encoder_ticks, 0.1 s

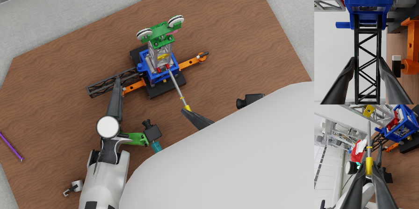R joints 20 -9 25 -39 58 -21 9, 214 -52 175, 88 40 -26, -3 -49 -87, 9. L joints -31 11 -49 42 63 32 -1, 328 37 85, 83 -55 -1, 0 1 -100, 34. Camera 151 45 817, 15 -8 -99, -45 -89 0
2273,1943,2335,1603,2712,1804,2152,9,1698,2174,1488,2521,2760,2415,2036,34

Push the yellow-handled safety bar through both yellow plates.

2272,1943,2335,1603,2712,1804,2152,0,1708,2195,1489,2461,2764,2384,2052,0
